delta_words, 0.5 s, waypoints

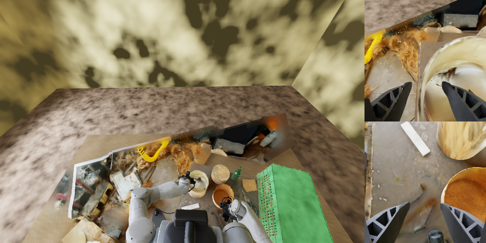R 299 1280 261, -31 94 14, 39 -1 92, 52. L 42 1241 514, 21 78 58, 95 -3 -31, 49. Camera 1444, -1 71 70, 100 1 0

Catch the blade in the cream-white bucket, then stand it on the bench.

R right 0 tipaway 0 open 1 L left 19 up 58 near 23 tipleft 1 open 2
